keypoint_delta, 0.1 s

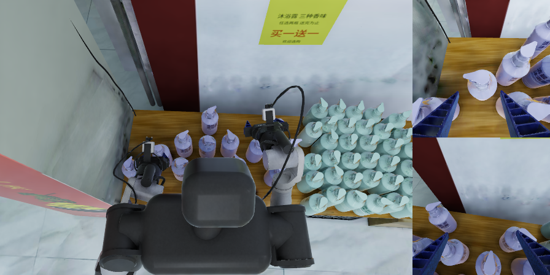R 223 1120 480, -13 60 79, 99 1 15, 103. L -209 1220 367, 0 70 71, 100 0 0, 65. Camera 1474, 0 94 34, 100 0 0

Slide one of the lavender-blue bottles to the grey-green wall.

L501506494495500499504501499
